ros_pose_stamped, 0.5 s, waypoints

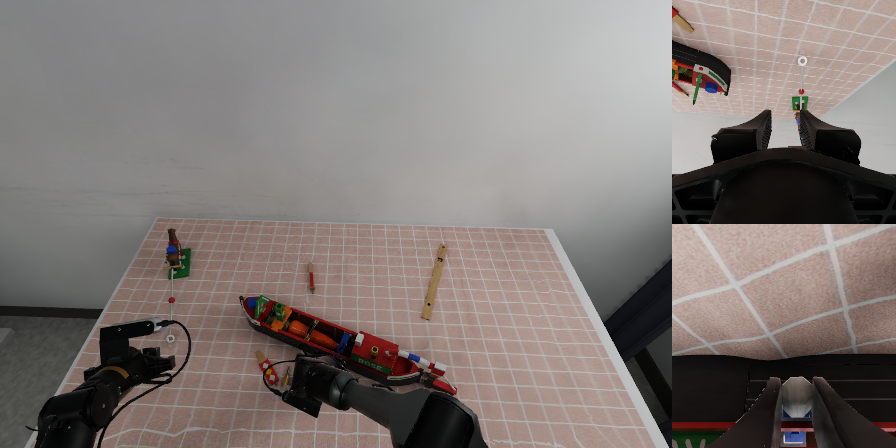R 312 -16 47, 47 -19 -86, 36 93 -1, 16. L 254 343 216, 68 13 -73, -19 98 0, 27. Camera -43 -37 890, 70 2 -71, 3 -100 0
right_pose: {position: {x: 0.3124, y: -0.0161, z: 0.0470}, orientation: {x: 0.175, y: 0.948, z: -0.053, w: 0.259}}
right_gripper: {position: 0.0157}
left_pose: {position: {x: 0.2544, y: 0.3433, z: 0.2162}, orientation: {x: -0.087, y: 0.925, z: 0.034, w: 0.369}}
left_gripper: {position: 0.0269}

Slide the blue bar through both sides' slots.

right_pose: {position: {x: 0.3207, y: -0.0192, z: 0.0471}, orientation: {x: 0.176, y: 0.948, z: -0.053, w: 0.258}}
right_gripper: {position: 0.0000}
left_gripper: {position: 0.0273}
